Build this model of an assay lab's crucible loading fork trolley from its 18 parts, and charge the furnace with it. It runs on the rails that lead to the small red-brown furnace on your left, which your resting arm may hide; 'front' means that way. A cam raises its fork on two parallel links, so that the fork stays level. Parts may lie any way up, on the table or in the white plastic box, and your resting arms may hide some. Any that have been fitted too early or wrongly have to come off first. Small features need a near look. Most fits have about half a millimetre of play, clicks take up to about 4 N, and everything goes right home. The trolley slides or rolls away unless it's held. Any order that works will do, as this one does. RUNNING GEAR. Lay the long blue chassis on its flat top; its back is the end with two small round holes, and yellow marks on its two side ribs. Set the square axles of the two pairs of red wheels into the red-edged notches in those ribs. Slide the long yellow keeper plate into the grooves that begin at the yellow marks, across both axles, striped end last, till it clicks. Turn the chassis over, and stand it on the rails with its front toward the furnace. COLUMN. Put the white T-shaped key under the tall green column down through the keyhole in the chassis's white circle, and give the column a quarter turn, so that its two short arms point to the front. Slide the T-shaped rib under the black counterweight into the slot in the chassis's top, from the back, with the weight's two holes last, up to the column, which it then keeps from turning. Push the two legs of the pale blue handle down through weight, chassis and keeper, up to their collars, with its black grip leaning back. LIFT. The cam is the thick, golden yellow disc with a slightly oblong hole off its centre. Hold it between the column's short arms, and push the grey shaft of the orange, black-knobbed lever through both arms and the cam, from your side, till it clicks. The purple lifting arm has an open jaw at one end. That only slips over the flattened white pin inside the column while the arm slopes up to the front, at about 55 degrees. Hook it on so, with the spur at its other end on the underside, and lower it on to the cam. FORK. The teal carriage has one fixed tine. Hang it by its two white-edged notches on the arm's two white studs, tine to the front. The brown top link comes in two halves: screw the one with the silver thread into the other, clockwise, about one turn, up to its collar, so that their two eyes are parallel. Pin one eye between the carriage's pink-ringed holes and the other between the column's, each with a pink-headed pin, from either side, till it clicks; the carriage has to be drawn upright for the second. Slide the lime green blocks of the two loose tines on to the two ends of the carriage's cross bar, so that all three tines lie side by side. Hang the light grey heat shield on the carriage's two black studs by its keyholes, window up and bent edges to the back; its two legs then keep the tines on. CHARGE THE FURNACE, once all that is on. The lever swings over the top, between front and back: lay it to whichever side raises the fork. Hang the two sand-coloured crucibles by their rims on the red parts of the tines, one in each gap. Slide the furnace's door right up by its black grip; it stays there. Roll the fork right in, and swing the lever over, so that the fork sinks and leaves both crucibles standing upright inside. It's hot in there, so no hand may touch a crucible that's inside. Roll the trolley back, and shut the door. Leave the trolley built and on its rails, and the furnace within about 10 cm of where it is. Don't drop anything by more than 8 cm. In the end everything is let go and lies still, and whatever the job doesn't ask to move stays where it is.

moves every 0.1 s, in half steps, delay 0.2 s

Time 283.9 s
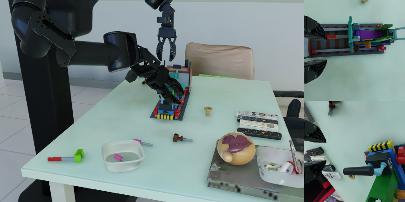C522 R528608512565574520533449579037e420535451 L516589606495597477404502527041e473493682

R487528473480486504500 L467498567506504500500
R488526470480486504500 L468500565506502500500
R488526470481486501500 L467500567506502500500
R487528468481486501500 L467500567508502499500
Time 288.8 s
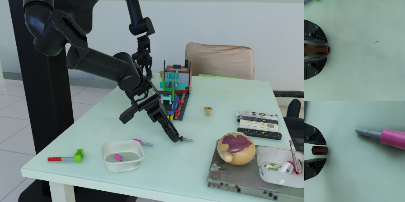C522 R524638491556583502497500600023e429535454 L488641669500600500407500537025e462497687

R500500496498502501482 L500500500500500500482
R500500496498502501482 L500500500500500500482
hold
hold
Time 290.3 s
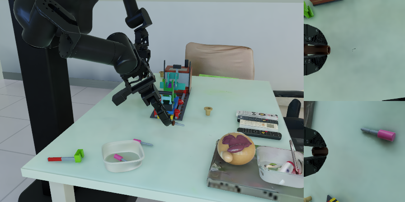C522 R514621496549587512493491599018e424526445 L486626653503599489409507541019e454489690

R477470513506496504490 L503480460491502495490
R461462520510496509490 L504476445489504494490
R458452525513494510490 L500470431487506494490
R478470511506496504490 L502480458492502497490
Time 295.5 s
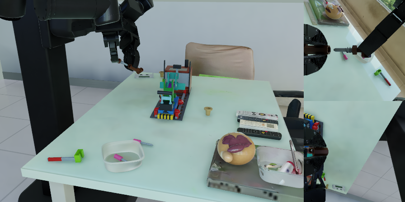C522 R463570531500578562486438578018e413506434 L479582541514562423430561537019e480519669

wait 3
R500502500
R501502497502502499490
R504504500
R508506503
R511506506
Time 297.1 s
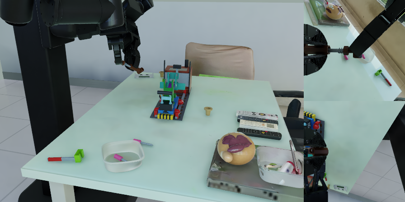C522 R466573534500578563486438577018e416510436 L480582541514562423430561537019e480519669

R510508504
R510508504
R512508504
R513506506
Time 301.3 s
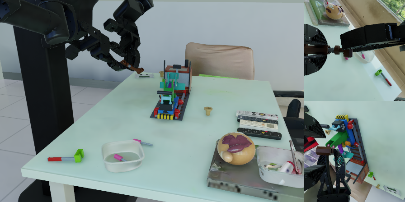C522 R473573535562555556493432573057e391500434 L480582541514562423430561537019e480519669

R484516502440460458500
R499508496427450448500
R504502494426450446500
R505500496426450446500
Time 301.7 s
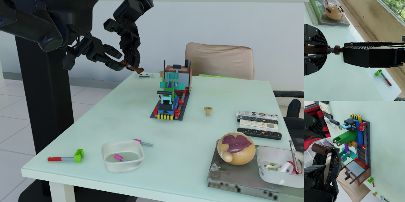C522 R470574536570549553460465585057e390503435 L480582541514562423430561537019e480519669

R506496498428452445500
R504496499429452447500
R501498502430450449500
R500498504460472471460
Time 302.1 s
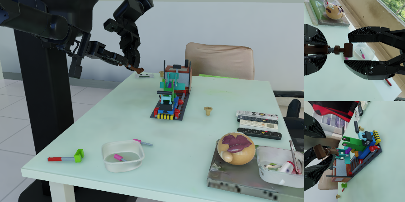C522 R471575535570549552432525569057e391502435 L480582541514562423430561537019e480519669

R497500503491494495460
R499498503500500500460
R503500501500500500469
R502500499500500500471
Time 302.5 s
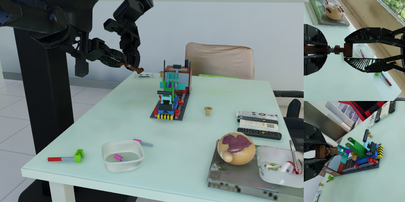C522 R470574535570549552428551547029e391503435 L480582541514562423430561537019e480519669

R500500500500500500471
R500500500500500500471
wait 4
R500500500533522523490
R503502501564544545490
R510500503570550551490 L504496499
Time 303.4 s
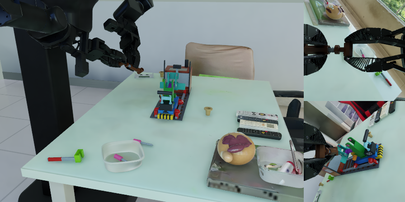C522 R470575535570550552428540557029e391503435 L479582541514563423429561537019e480519669

R510502503570552551490 L504496499
R508502503573552552490
R506504504573550552490
R504504505571550553490
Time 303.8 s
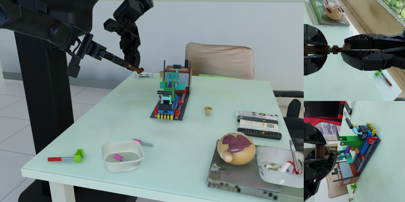C522 R472575536570549552454475585029e391504435 L480582541514562423430561536019e480519669

R504504505574550554490
R505506507573552552490 L495500498
R502504506571552553490 L495498498
R500502504574550554490 L492496497
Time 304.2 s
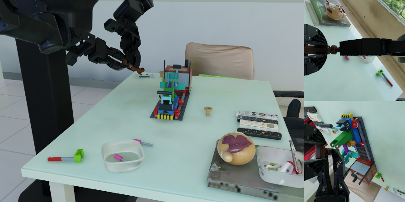C522 R473576536570549552499428569029e390507436 L481582542515563424430561536019e480519670

R499500503573550552490 L491496495
R500498504571550553490 L491496495
R501498504571550553490 L493496494
R501496502573552552490 L493494494
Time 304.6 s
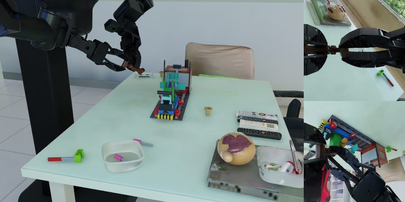C522 R473576537570549552550414514029e389509437 L481583542515563424430561537019e480519670

R501494502576554555490 L493494494
R503494501580556558490 L495494493
R504494500585558561490 L496494495
R504494500586560562490 L498494494
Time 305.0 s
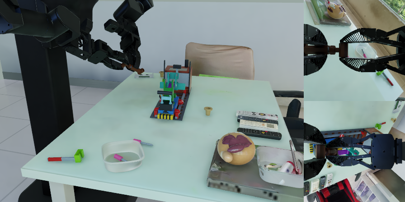C522 R473577537570550552572452449029e390508436 L480583542515563424429560537019e480519670

R506494500585560561490 L498494494
R506494500579556557490e481510507 L498494494
R504496500573552552490 L497496497
R503498501573552552490 L497498497
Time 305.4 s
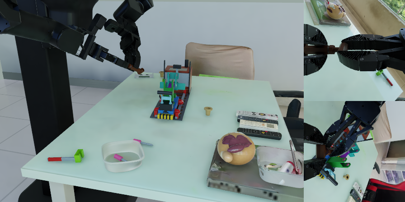C522 R473577537569550552552516416029e389507436 L480583542515563424430561537019e480519670

R503498501573552552490 L497498497
R500498500573552552490 L495498498
R500498500573552552490 L495498498
R500500500573552552490 L495500498
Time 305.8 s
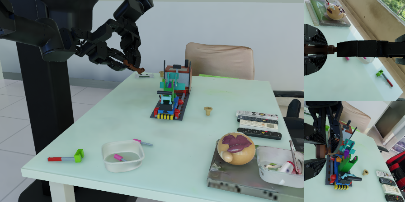C522 R473576537570549552494576435029e386510438 L481582541515562423430561536019e480519670

R500500500571552553490 L495500498
R500498500571552553490
R502498499571552553490
R502496499571552553490
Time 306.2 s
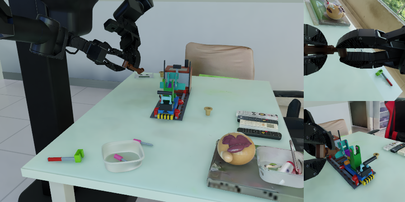C522 R473576537570549552445584494029e384512440 L480582541514563424430561537019e480519669

R504496499574552554490
R504496499576554555490
R504498499580558560490
R500500500500500500490 L499496496
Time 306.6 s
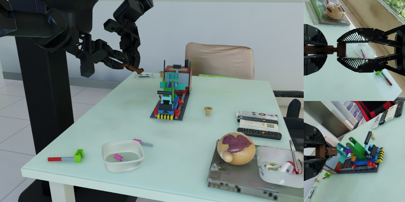C522 R473576538570549552429555543029e382512441 L480583542514563424429561537019e480519669

R500500500500500500490 L494490491
R499506507512506513490 L495498498
R501502504507504506490 L497494497
R497498499 L495492493
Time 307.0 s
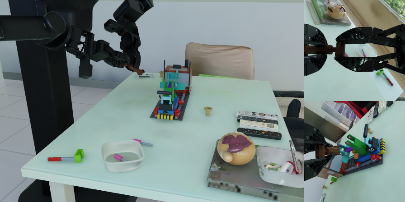C522 R474576539569550553428542555029e372518448 L480583542515564424429560537020e480519669

R495498498 L495492493
L496492495
L498494494
Re528490478 L499496496
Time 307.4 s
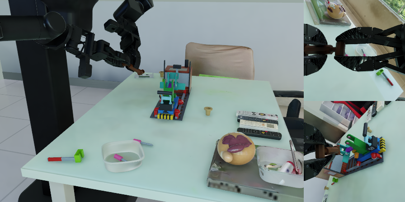C522 R474576539569549553428540556029e372518448 L480583542515563424429561537020e480519669

R498502501491494495490 L499496496
R498502501482486488490e483508516 L499496496
R499502503488492492490e469514525 L497496497
L497496497
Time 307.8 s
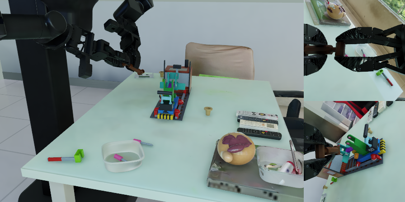C522 R474576539568550554427548549029e374517446 L481583542515563424430561537020e480519669

L497496497
L497496497
L497496497
L497496497
